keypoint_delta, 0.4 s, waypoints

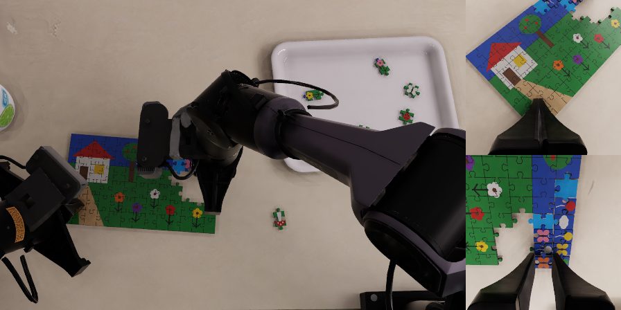R 48 817 224, 0 100 1, 5 -1 100, 18. L -129 821 159, 41 85 33, 66 -3 -75, 0. Camera 836, 9 96 28, 100 -9 0

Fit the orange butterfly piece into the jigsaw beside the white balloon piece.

R501502498501500507500500494 L497503497494504496494504496
